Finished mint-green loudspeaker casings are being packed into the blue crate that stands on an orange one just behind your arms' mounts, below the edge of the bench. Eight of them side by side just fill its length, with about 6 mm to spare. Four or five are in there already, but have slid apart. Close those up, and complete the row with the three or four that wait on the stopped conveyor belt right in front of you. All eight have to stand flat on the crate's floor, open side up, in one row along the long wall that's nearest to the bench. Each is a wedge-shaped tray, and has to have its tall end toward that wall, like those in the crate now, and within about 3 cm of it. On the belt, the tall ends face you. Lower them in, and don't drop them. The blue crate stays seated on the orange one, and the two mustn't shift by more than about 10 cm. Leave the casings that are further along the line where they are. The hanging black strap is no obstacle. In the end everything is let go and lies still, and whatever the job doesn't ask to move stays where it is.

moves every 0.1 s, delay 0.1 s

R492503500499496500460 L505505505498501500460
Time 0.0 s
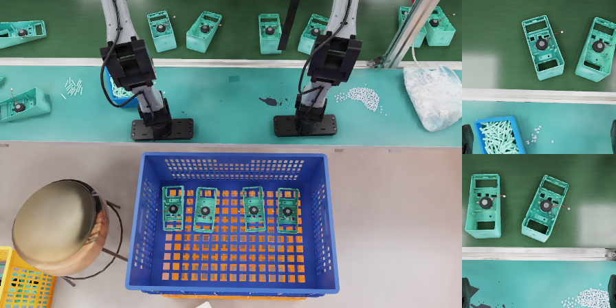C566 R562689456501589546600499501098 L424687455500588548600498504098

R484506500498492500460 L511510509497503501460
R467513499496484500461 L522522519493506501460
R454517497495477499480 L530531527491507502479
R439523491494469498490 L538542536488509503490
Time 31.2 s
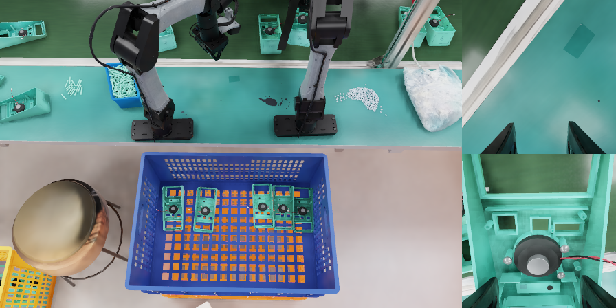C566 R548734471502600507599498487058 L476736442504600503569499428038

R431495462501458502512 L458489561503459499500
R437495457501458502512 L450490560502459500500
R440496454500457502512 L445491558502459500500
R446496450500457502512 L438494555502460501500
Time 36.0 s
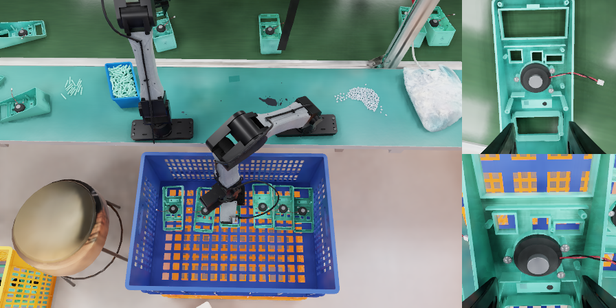C566 R490823343501600505400501501058 L428744490498600505595500530038

R499500501500501500512
R499500500500501500512
R499500500500500500512
R500500500500500500512
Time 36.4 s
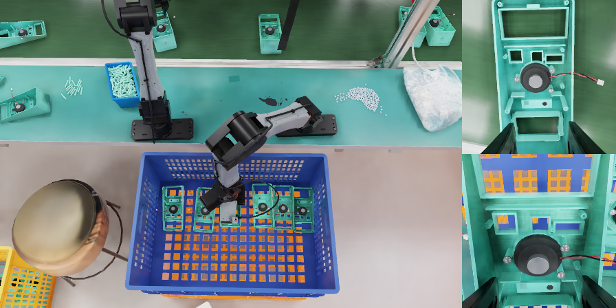C566 R490823344501600505400501501058 L428744490498600505595500530038

R500500500500500500512
R500500500500500500512
R499506499500500500512 L500506499499500500500
R498512498500499500512 L499512498498500499500
R498524498500499500512 L499526496496499499500
R498532498500499501512 L498538495494499498500
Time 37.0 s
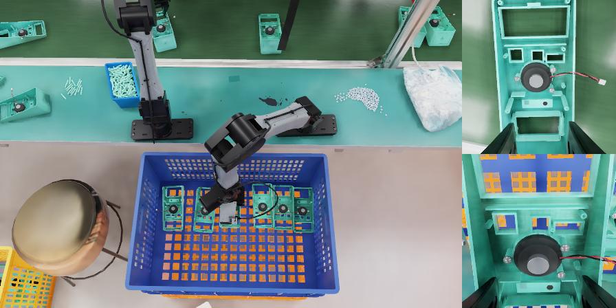C566 R490826343501600505400501501058 L427745489498600505595500530038

R498529499500499501512 L500543495493499498500
R500523500500499500512 L501543495494500498500
R493512498500499501512 L502532496496500498500
R486505497499499501512 L502522497497500498500
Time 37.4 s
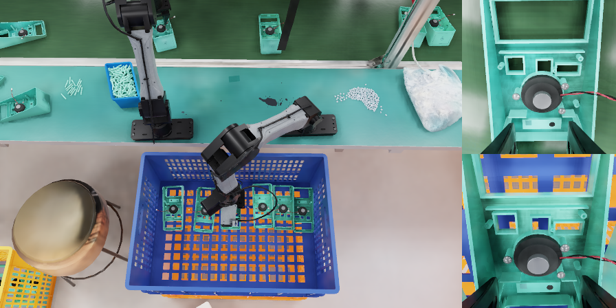C566 R490835344502600506400502501058 L427755489499600501595501531038

R477500497499499501512 L502515498
R471499499500499501512 L503512498
R468500501500499500512 L503511498
R464500501500498501512 L503511498
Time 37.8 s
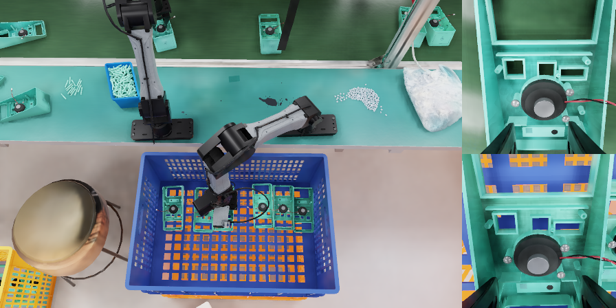C566 R482836343501600505400501502058 L426757488499600500595501531038

R461500502499498501512 L503511499
R460499503499498501512 L503511499
R465499504500498501512 L502509498
R471500503500498501512 L502505498
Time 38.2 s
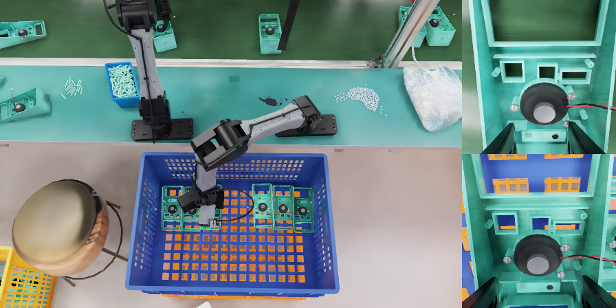C566 R470836344502600505400502502058 L426759488499600499595502531038

R477499502500498502512 L502502500500500499532
R482499501500498502512 L501500501500500500532
R487499500500499502512 L500500500500500500516
R491499500500499502512 L500500500500500500515
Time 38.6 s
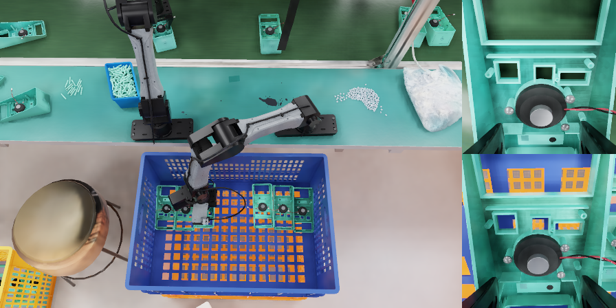C566 R465836345503600505400503501058 L427760488500600498595500531054

R492498499500499502512 L500499500500500500515
R492498499500499502512 L500497500500500500515
R492498499500499502512 L500494500500500501515
R492498499499499502512 L499490500500500501515
R493501499499499502512 L499480500501500501515
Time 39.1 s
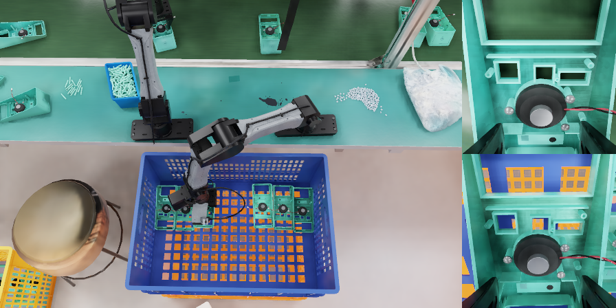C566 R465837346503600505400503501058 L427760488500600498595500531054

R493504499500499502512 L499469501502500501515
R494506499500499502512 L500451496505501502514
R495506499500499502512 L500434494509501503512
R495505498499499503512 L501425488513501504511
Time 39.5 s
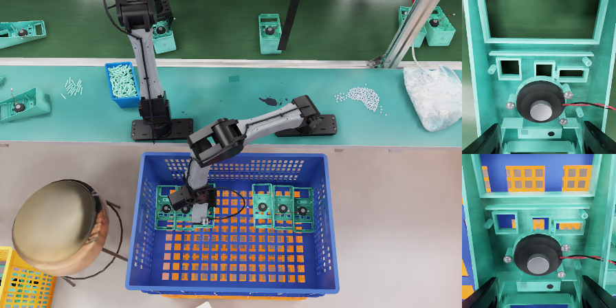C566 R465838346504600505400504501058 L427756485501600494595501532058

R495504498499500503511 L502423482516501504511
R495504499499500503511 L502442475512500504511
R495504499500500503511 L501462472507500504511
R495504498500500503479 L500478480503500503511
